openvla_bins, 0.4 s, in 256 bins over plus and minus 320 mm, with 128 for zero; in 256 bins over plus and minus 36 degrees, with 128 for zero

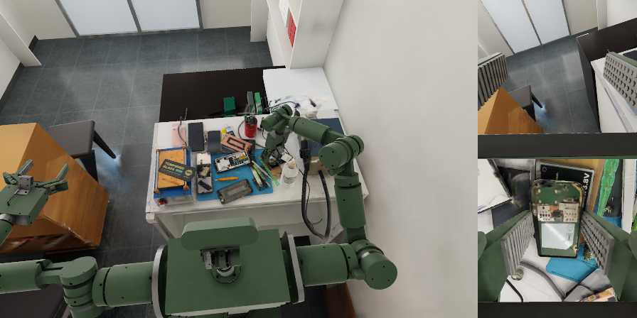R 158 -5 1294, -5 51 86, -84 44 -32, 47. L -573 15 803, -9 -60 79, 96 15 23, 85. Camera 1125, -1 -53 -85

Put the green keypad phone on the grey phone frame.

122 125 114 130 114 109 120 128 128 128 128 128 128 255
